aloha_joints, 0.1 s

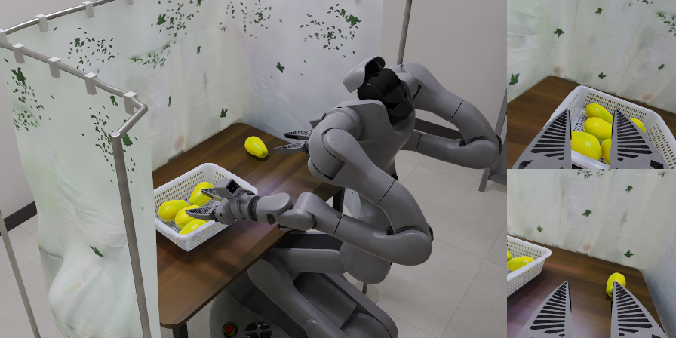R joints -141 -7 -5 -163 -13 -24 3, 361 -183 167, 92 10 -37, 17 -97 17, 73. L joints 135 -8 -20 -166 -28 35 -7, 375 270 182, 93 -4 -36, 6 -96 27, 75. Camera -551 1284 1235, 48 -67 -56, -81 -58 0
[2.350, -0.147, -0.344, -2.890, -0.489, 0.611, -0.118, 0.62, -2.454, -0.125, -0.080, -2.853, -0.224, -0.419, 0.049, 0.61]

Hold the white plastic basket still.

[2.315, -0.087, -0.419, -2.861, -0.561, 0.633, -0.111, 0.63, -2.374, -0.199, -0.174, -2.863, -0.342, -0.510, 0.049, 0.61]
